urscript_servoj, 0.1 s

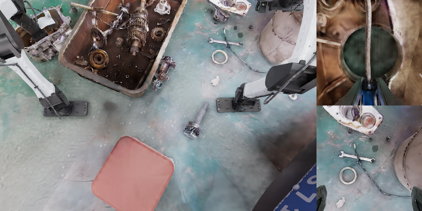R joints -13 78 99 -84 -6 -11, 279 -444 307, 46 1 -89, 1 -100 -1, 98. L joints 21 114 82 -58 7 73, 350 517 41, 5 -10 -99, -78 -62 3, 19. Camera -240 -30 894, 27 0 -96, -2 -100 -1
servoj([-0.2201, 1.3619, 1.7350, -1.4737, -0.1106, -0.1995]) # right
rq_move(0) # right
servoj([0.3705, 1.9875, 1.4305, -1.0051, 0.1137, 1.2658]) # left
rq_move(206) # left

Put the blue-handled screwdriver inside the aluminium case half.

rq_move(230) # left
